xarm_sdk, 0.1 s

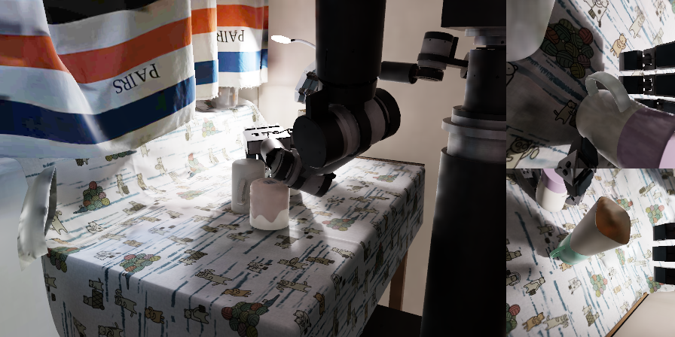R 375 -289 211, 17 28 -95, -55 82 14, 114, tips -110 -42 144, -160 -172 131, -135 -194 130, -108 -212 123. L 398 -109 42, -14 -15 -98, 95 -29 -9, 53, tips -107 56 138, -131 139 132, -90 139 134, -65 156 127. Camera -87 921 377, 47 -84 -26, -87 -49 0
right.set_servo_cartesian([375.4, -289.4, 211.4, 171.6, 17.1, -148.5])
right.set_gripper_position(850)
right.move_thumb(-109.8, -41.7, 143.8)
right.move_index(-160.0, -171.9, 131.1)
right.move_middle(-135.1, -194.1, 129.8)
right.move_ring(-107.9, -212.4, 122.7)
left.set_servo_cartesian([397.6, -108.6, 41.9, -174.6, 10.6, 74.1])
left.set_gripper_position(397)
left.move_thumb(-107.4, 55.7, 138.0)
left.move_index(-131.1, 139.5, 131.7)
left.move_middle(-89.7, 139.0, 134.0)
left.move_ring(-64.8, 155.7, 126.7)

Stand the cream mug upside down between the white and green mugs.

right.set_servo_cartesian([374.7, -289.2, 208.8, 171.3, 16.7, -148.9])
right.move_thumb(-109.6, -41.9, 143.7)
right.move_middle(-135.0, -194.0, 129.9)
right.move_ring(-107.9, -212.3, 122.8)
left.set_servo_cartesian([397.9, -108.2, 37.9, -174.5, 10.4, 74.2])
left.set_gripper_position(592)
left.move_thumb(-108.7, 55.1, 138.2)
left.move_index(-136.9, 146.8, 134.4)
left.move_middle(-103.7, 157.3, 136.6)
left.move_ring(-78.9, 175.5, 129.6)
